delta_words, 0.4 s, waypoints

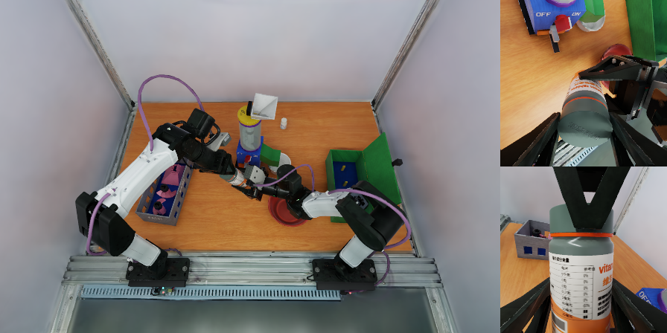R -50 795 421, -93 16 35, 30 -25 92, 52. L -86 737 422, 51 86 8, 81 -45 -37, 49. Camera 966, -1 86 51, 100 1 0

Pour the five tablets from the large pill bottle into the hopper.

R right 1 down 3 away 1 tipright 1 close 6 L left 7 up 12 near 6 tipnear 19 ccw 29 tipright 3 close 6
